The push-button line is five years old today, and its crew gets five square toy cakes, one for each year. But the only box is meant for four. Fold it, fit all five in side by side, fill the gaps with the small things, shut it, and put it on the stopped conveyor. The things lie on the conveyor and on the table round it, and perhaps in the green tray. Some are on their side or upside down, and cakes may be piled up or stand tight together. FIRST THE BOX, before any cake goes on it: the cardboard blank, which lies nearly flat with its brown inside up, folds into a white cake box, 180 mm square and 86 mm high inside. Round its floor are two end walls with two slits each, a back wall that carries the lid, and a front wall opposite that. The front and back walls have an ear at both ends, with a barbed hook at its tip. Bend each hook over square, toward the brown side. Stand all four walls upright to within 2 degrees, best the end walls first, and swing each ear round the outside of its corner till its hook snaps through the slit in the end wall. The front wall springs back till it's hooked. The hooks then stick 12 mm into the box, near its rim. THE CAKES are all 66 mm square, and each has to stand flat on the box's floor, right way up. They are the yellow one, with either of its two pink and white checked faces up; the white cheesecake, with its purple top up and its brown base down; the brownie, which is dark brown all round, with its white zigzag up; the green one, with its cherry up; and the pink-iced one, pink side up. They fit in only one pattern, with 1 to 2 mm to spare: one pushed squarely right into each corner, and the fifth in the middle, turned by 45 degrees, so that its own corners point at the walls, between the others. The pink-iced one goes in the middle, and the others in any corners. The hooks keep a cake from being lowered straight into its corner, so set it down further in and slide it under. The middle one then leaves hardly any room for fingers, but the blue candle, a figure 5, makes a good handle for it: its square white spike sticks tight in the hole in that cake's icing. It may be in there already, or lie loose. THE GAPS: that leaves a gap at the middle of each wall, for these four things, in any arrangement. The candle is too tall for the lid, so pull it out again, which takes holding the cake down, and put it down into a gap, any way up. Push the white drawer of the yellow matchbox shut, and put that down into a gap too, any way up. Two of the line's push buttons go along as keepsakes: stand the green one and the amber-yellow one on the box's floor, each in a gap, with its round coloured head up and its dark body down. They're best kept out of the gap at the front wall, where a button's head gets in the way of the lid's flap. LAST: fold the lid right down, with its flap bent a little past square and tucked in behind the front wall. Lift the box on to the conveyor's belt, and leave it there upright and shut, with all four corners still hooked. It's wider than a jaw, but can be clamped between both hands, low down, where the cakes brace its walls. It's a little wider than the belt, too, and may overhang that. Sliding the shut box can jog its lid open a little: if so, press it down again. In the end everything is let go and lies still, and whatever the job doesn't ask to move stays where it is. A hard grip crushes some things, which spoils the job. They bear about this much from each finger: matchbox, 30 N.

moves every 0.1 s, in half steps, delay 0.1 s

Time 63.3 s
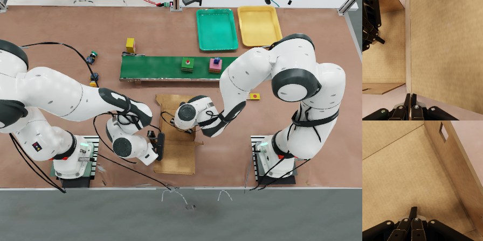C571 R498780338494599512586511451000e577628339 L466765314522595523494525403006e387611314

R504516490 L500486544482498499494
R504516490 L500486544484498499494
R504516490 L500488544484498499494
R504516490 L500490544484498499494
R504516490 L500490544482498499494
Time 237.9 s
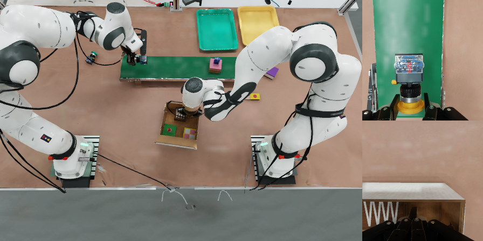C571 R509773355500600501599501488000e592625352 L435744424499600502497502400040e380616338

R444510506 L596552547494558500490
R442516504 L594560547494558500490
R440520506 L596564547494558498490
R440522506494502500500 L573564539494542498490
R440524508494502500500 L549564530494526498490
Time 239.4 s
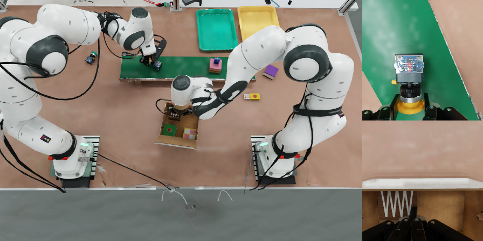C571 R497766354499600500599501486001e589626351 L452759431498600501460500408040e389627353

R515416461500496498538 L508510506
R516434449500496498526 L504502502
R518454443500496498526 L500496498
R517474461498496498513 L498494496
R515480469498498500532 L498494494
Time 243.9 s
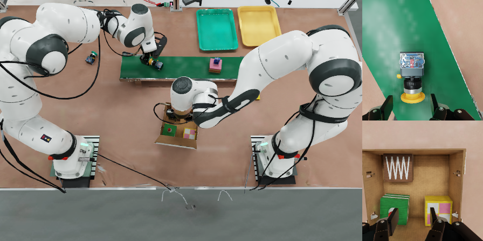C571 R499752341500600499599500486051e595617340 L453753432499600500460500408061e388626353

R524554555502498500466 L453450514494478502500
R526558559502498502481 L429476524492464504500
R521546543502496502484 L439498524494468504500
R521546541502496500483 L435514526492462506500
R521546543504496500484 L433520526492458506500
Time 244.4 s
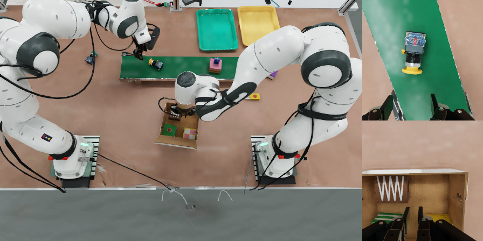C571 R503761351500600498599500485016e594621346 L442746435498600495475495403061e384623350

R515538535504496500485 L449518520494464506500
R509542522 L443522528494462506500
R502548510 L437526530492456508500
R498540502 L453526528494464506500
R492546498 L445528534494462508500
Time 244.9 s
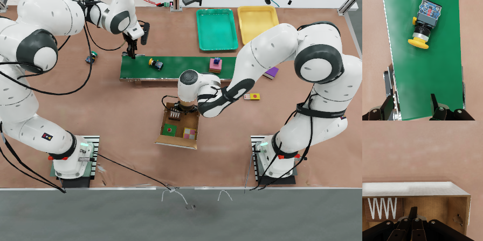C571 R505768356500600498599500486001e593624351 L429748438495599490497489401061e382624352

R488550498 L441532538492458508500
R486540500 L455528532494464508500
R488528500 L447530538494460510500
R488516500 L439532540492456512500
R490508502506502500499 L453528534494464510500
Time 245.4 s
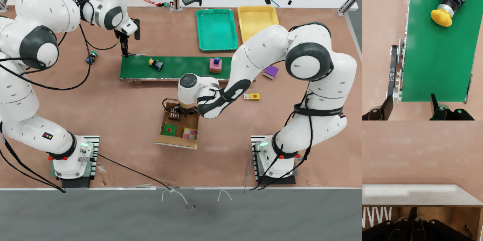C571 R505774356500600497599500488001e590627354 L417750441493598484520485403061e380626355

R484504503506502500499 L445530538494462510500
R478504503506502500499 L439534540494458512500
R480506501 L451530534494464510500
R480506503 L443532540494462512500
R478508505 L437534542494458514500
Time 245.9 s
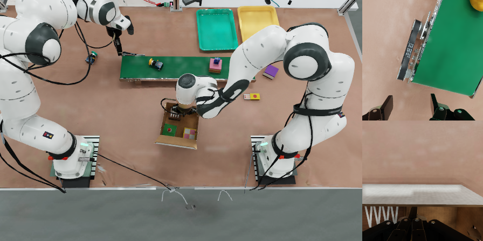C571 R502773356499600498599501488001e589628355 L405753445492597478540483410061e379629360

R484508505 L449530536496464512500
R482508505 L443532540496462514500
R478506505 L435534540493458516500
R482506505504502496499 L449530536496464514500
R480506505504502496499 L441534540495462516500
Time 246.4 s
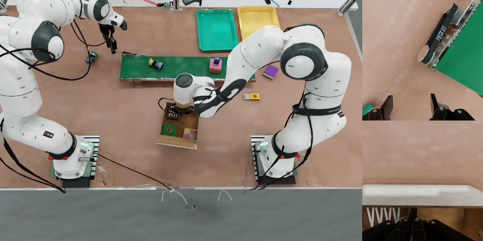C571 R498774357499600498599501488001e587630355 L393755449490596472560484422061e378633364

R478508505 L433536542495458518500
R482508505 L445532536496466514500
R488508504 L437534540495462516500
R492506504 L431536542495458518500
R494506504 L443532536495466516500
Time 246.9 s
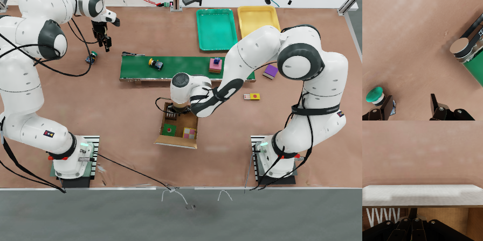C571 R496774357499600498599500488001e586631356 L382757452489594467577487437061e376638370

R494506504 L441534538495466518500
R494506504 L443534538495466518500
R496506502 L443534538495466518500
R496504500 L459532533498474514500
L463532531498476512500
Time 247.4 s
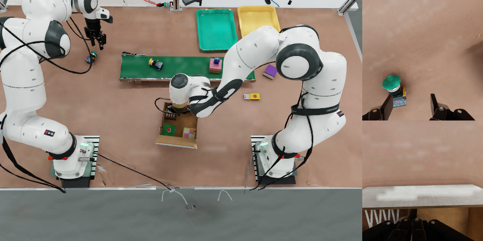C571 R496775357500600499599500487001e585632356 L371760456487592462587492452061e375644374

L467530527500478512500
L467526525500480512500
L469524523500482512500
L471524521498482512500
L473524519498484510500
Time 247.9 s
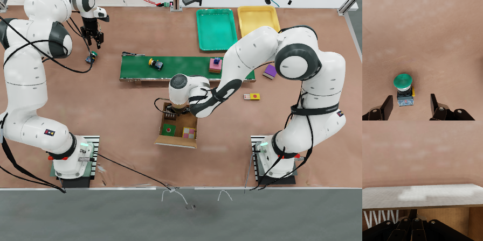C571 R495775357500600499599500487001e585632357 L367761458487591460591496460061e373649377

L473526521500484510500
L473528521500484510500
L475526517500486510500
L481524515500488508500
L488522514500490506500
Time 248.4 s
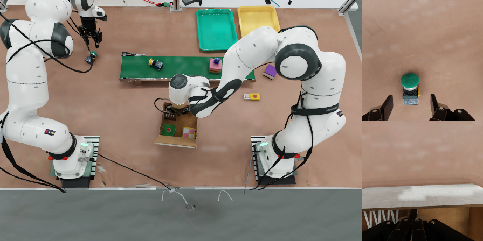C571 R495775357500600499599500487001e585632357 L364762459486590459593498465061e373651379

L490520514500492506500
L490520512500492506500
L490520512500494506500
L490520510500494504500
L492516508
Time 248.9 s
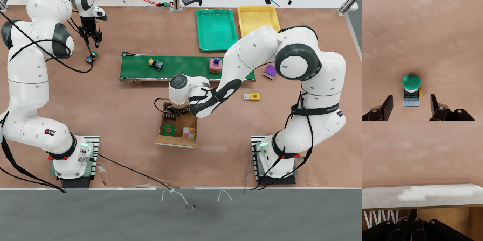C571 R495775357500600499599500487001e585632357 L363763460486590458594499467061e372653380

L496508506
hold
L502494500
L502494498
L502496496
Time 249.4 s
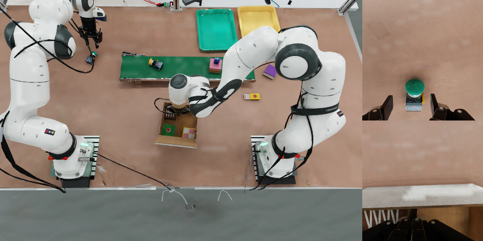C571 R495775357500600499599500487001e585632356 L363765461486590458595500468061e372656381

L500496496
L500496494
L500496494
L500496494
L500496494
L500496496
L500496496
L498496496
L498496496
L498498496
L498498496
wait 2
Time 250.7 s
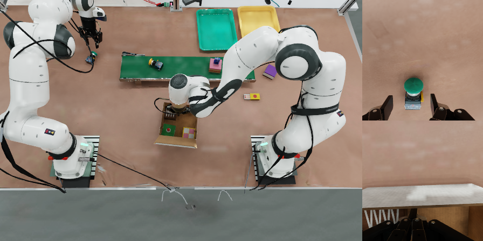C571 R495774357500600500599500487001e585632356 L363764461486590458595500468061e372655381

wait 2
L498502504
L498502504
L498502504
L500502504
R506476492500496500499
R511454480500492500499
R519420481500492500499
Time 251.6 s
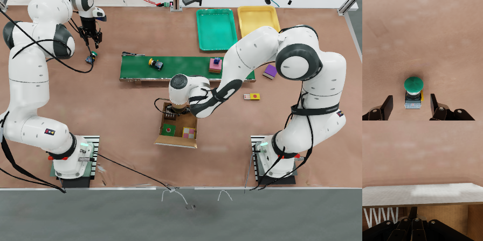C571 R495773356500600500599500488001e587630354 L363764460486590458595500468061e372655381

R525396483
R538384493500494500499
R548382504500492500499
R569414520500486500499
R583446537500482500499
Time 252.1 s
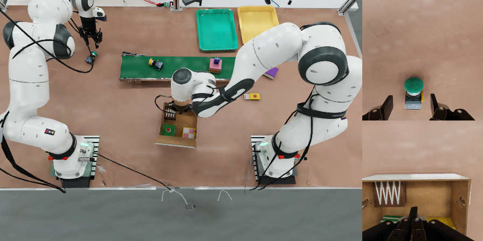C571 R500754354500600500600500491001e596620345 L363764461486590458595500468061e372655381

R590472547500480500499
R569486538498484502499
R561488538498482504521
R557488538498480506521
R562486544500478508520
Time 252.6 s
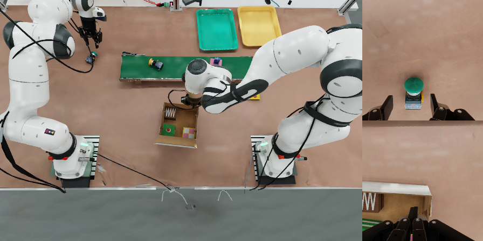C571 R517751361503600499600497501016e604613333 L363764461486590458595500468061e372655381

R547484540502482508507
R552484546506480506516
R554484548506478506516
R560484552506476506514
R544484548506482506500
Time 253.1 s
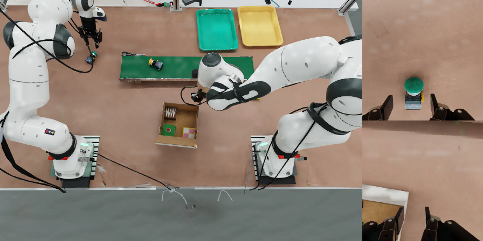C571 R530752367503600497599497512038e606610322 L363764461486590458595500468061e372655381

R546484552506482508514
R548486552504480508514
R558488556502476510514
R540488545502480510500
R541488543502480510514
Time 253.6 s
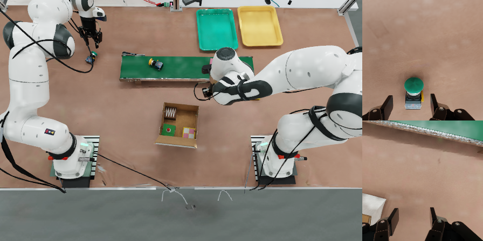C571 R545752376503600498598497522053e606609314 L363764461486590458595500468061e372655381

R543488542504478508514
R550488546504476508512
R537488537504480508500
R539488539502480510514
R543490542502478510514
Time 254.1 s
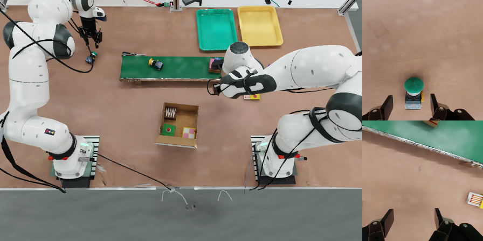C571 R557753382504600498595497531067e608609312 L363764461486590458595500468061e372655381

R554492550502476510513
R541492541504480508500
R543492544504480508505
R548494548504478508505
R562494556504476506505
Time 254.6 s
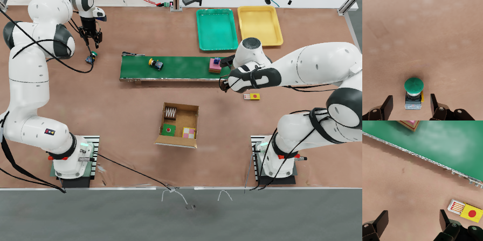C571 R568753388502600498591499541085e610609313 L363764461486590458595500468061e372655381

R550494550504480506500
R554496552504478504500
R560498554504476504500
R568500558502474504500
R554500552502478504500
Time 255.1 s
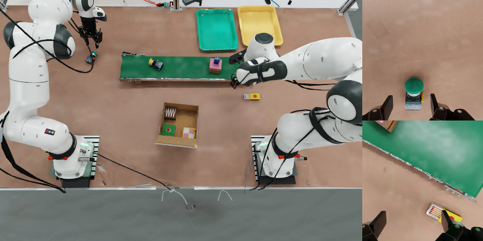C571 R581753396501600499586499550086e611608314 L363764461486590458595500468061e372655381

R556504554502476504500
R556508556502474504500
R564512560502474506500
R550514554500478506500
R552516556500478506500
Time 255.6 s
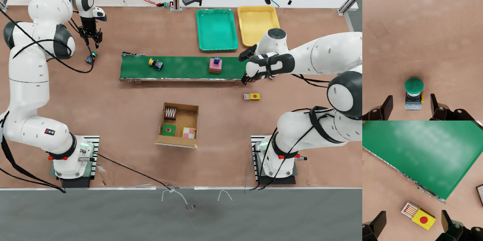C571 R595753402502600500581499559086e614608317 L363764461486590458595500468061e372655381

R556516562500476506500
R564516570500474506500
R550512564500478506500
R552516568500478506500
R556518570500476506500
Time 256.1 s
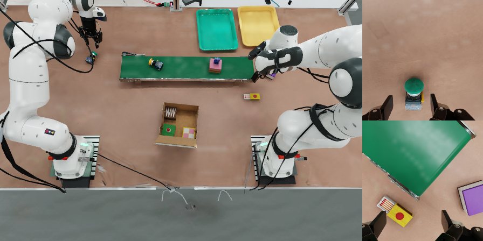C571 R607755408502600499574499567086e617608323 L363764461486590458595500468061e372655381

R565520574500474506500
R554518566500478506500
R558522568500478506500
R562526570500476504500
R570526572500476504500
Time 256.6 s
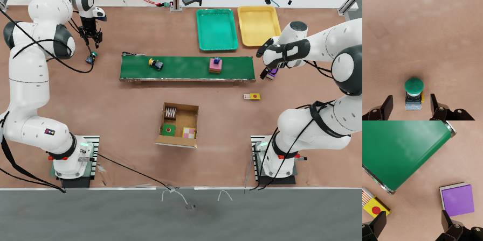C571 R619757415502600499566500575086e622610330 L363764461486590458595500468061e372655381

R560526566500480504500
R554526562500480504500
R546526558500482504500
R542524554502482504500
R538522551502484504500
